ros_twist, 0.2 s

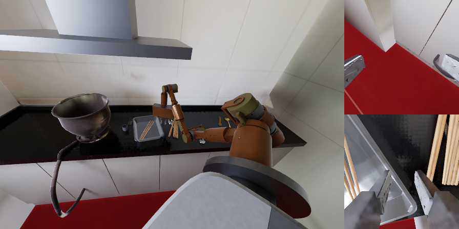R 603 -532 84, 0 0 -100, -86 -51 0, 25. L 667 448 -89, 76 -2 -65, 1 -100 3, 84. Base. Head -47 38. Camera 101 -40 681, 52 -61 -59, -72 -69 7

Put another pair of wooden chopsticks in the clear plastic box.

right_twist: {linear: {x: -0.149, y: -0.160, z: -0.129}, angular: {x: 0.00, y: 0.01, z: 0.00}}
right_gripper: {position: 0.021}
left_twist: {linear: {x: 0.000, y: 0.000, z: 0.000}, angular: {x: 0.00, y: 0.00, z: 0.00}}
left_gripper: {position: 0.084}
cmd_vel: {linear: {x: 0.000, y: 0.000}, angular: {z: 0.00}}
head: {pan: 0.00, tilt: 0.00}
